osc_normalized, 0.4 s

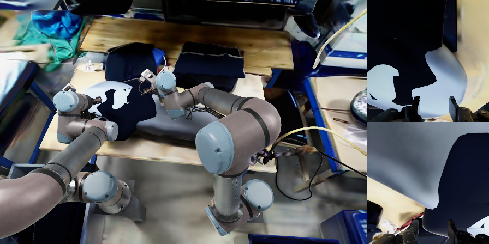R 515 158 174, 50 29 -82, -41 91 7, 46. L 413 463 177, 56 13 -82, -32 95 -7, 46. Camera -182 -9 1041, 51 1 -86, 5 -100 2

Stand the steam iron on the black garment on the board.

[0.012, -0.037, 0.005, -0.007, 0.003, 0.000, -0.05, -0.003, 0.001, -0.002, 0.000, 0.000, 0.000, -0.05]
